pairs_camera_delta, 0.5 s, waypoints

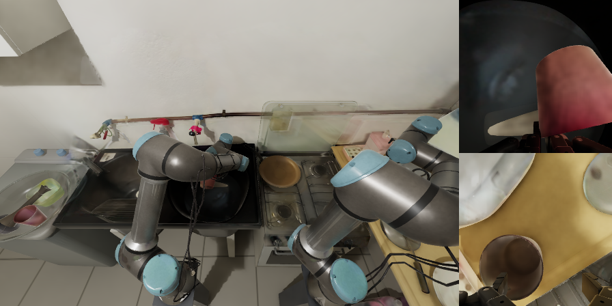R 729 84 903, 11 60 79, -55 70 -45, 87. L -87 153 1213, -23 76 61, -95 -32 3, 9. Camera 970, -2 -66 -75

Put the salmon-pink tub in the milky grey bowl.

R: grip=+1 | L: position x=+52 y=-156 z=-110 rotation rx=+11.2 ry=+0.9 rz=-7.3 grip=-9
